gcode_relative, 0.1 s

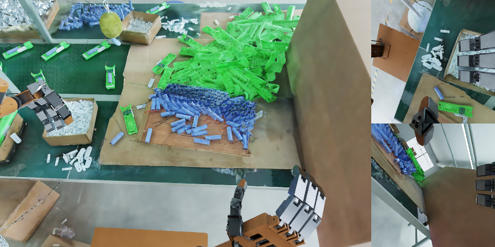R 327 -425 158, 94 3 -34, -3 100 0, 114, tips -129 -30 147, -226 -162 111, -204 -195 108, -176 -221 96. L 524 257 189, -52 -55 -65, 12 71 -70, 79, tips -133 51 136, -172 141 127, -146 169 126, -119 193 115. Camera 65 -226 884, 56 5 -83, 5 -100 -3

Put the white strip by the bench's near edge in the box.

T2 G91 G1 X3.6 Y-3.4 Z-13.2 A0.6 B-1.2 C-3.1 S78.7
